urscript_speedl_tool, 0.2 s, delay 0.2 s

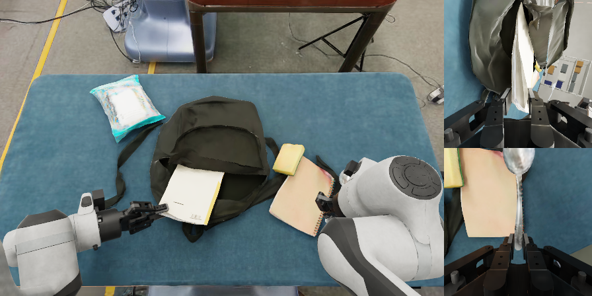R 266 707 116, 0 100 0, 86 0 -51, 12. L -174 752 134, 86 40 31, 28 -89 35, 23. Camera 851, -1 92 39, 100 1 0

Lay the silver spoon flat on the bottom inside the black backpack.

speedl(in_tool([0.000, 0.000, 0.000, 0.00, 0.00, 0.00]), a=5) # right
rq_move(255) # right
speedl(in_tool([-0.077, -0.003, -0.072, 0.03, 0.02, 0.04]), a=5) # left
rq_move(255) # left
